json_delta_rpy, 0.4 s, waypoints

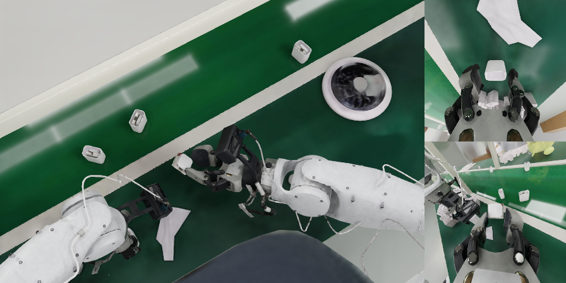R 409 -110 152, 69 70 -19, 62 -70 -35, 35. L 367 82 44, 0 -8 -100, -100 0 0, 57. Camera 176 -19 1035, 27 -16 -95, -51 -86 0

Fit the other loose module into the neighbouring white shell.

{"right": {"position": {"x": 0.0, "y": 4.0, "z": 1.0}, "rotation": {"roll": 11.1, "pitch": 11.9, "yaw": -2.1}, "grip": 0.17}, "left": {"position": {"x": -1.7, "y": 8.5, "z": -14.9}, "rotation": {"roll": -28.4, "pitch": -0.1, "yaw": 0.2}, "grip": 0.48}}
